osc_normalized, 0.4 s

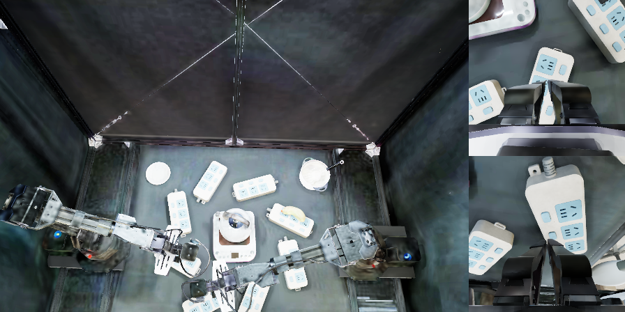R -154 61 81, -12 40 -91, -97 -23 3, 0. L -52 173 105, -7 -33 -94, -99 16 1, 0. Camera -225 13 1247, 44 -1 -90, 3 -100 2

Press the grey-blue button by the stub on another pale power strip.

[0.000, -0.001, -0.005, 0.004, -0.001, 0.000, 1.00, 0.000, 0.000, 0.000, 0.000, 0.000, 0.000, 1.00]
